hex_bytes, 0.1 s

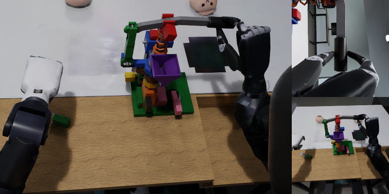R 232 512 535, -61 -6 79, 6 -100 -3, 23, tips -3 96 168, -4 138 184, -16 93 120, -33 96 122, -55 97 120. L -134 688 473, -9 93 36, 18 -34 92, 36, tips 0 108 159, -1 167 168, 8 104 106, 27 105 107, 46 109 110. Camera 849, 11 83 54, 99 -13 0

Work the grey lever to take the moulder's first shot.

7FC78B8047B9800878FFF80080080080080080080080080080080080080080080080080080080080080088A800800800800800800800800800800800800800800800
